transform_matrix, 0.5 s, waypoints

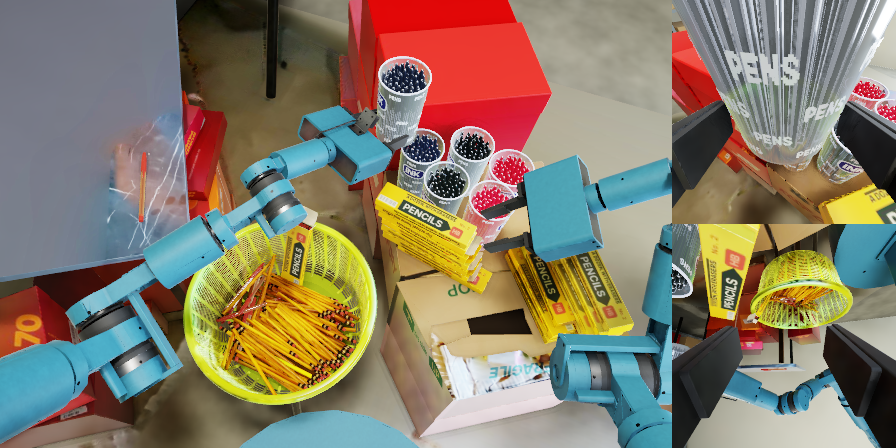R 487 -248 747, 1 74 -67, -100 2 0, 54. L 697 -78 736, 64 -67 -38, -73 -69 0, 72. Camera 61 -13 1507, 49 2 -87, 4 -100 0
right matrix: -0.010 -1.000 0.014 0.487 -0.669 0.017 0.743 -0.248 -0.743 -0.002 -0.669 0.747; gripper: 0.054
left matrix: 0.264 -0.726 0.636 0.697 -0.280 -0.688 -0.669 -0.078 0.923 -0.002 -0.385 0.736; gripper: 0.072

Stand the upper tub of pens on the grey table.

right matrix: -0.017 -1.000 0.012 0.486 -0.669 0.020 0.743 -0.244 -0.743 0.005 -0.670 0.748; gripper: 0.055
left matrix: 0.321 -0.552 0.770 0.712 -0.213 -0.834 -0.509 0.117 0.923 -0.001 -0.385 0.802; gripper: 0.031
